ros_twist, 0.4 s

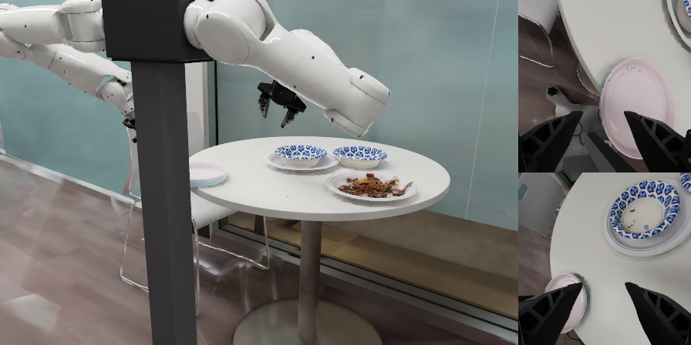R 401 -71 194, 37 48 -80, 23 -88 -42, 49. L 278 244 62, 36 -32 -87, 11 -92 39, 49. Camera -779 -720 444, 82 49 -30, 51 -86 0

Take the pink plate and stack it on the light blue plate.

right_twist: {linear: {x: 0.000, y: 0.000, z: 0.000}, angular: {x: 0.00, y: 0.00, z: 0.00}}
right_gripper: {position: 0.050}
left_twist: {linear: {x: -0.026, y: 0.020, z: 0.101}, angular: {x: -0.02, y: 0.00, z: 0.00}}
left_gripper: {position: 0.050}
